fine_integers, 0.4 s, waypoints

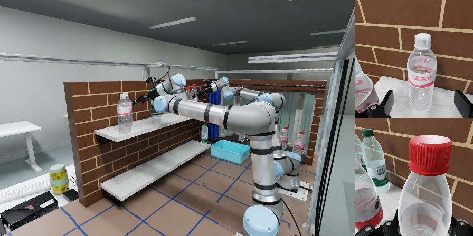R 780 -318 596, 71 56 -42, 62 -79 0, 63. L 748 323 617, 87 25 -42, 27 -96 0, 88. Camera -125 1032 774, 61 -76 -22, -78 -62 0
77979,-31822,59626,-22557,-7796,-14395,6261,74837,32310,61726,-25067,-3427,-15997,8760

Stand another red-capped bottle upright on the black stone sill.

72294,-36185,59892,-22537,-7801,-14399,2286,74848,32321,61719,-25064,-3433,-15997,8760
